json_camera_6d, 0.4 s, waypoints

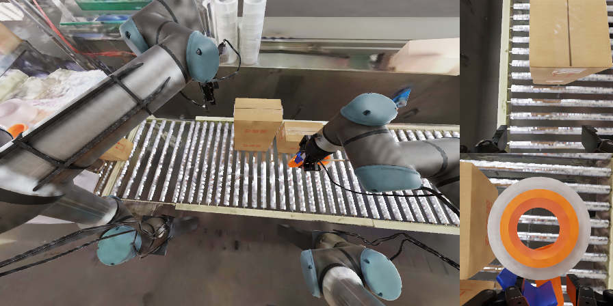R 296 31 546, 4 39 92, -4 92 -39, 54. L -62 -243 558, 20 40 90, -7 92 -39, 88. Camera 740, -4 -39 -92
{"right": {"position": [0.296, 0.031, 0.546], "rotation": [0.999, 0.020, -0.050, -0.038, 0.921, -0.387], "gripper": 0.054}, "left": {"position": [-0.062, -0.243, 0.558], "rotation": [0.977, -0.013, -0.212, -0.073, 0.917, -0.392], "gripper": 0.088}}

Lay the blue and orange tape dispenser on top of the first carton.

{"right": {"position": [0.330, 0.048, 0.540], "rotation": [0.994, -0.110, 0.005, 0.103, 0.915, -0.390], "gripper": 0.013}, "left": {"position": [-0.062, -0.243, 0.558], "rotation": [0.977, -0.012, -0.213, -0.074, 0.917, -0.391], "gripper": 0.088}}
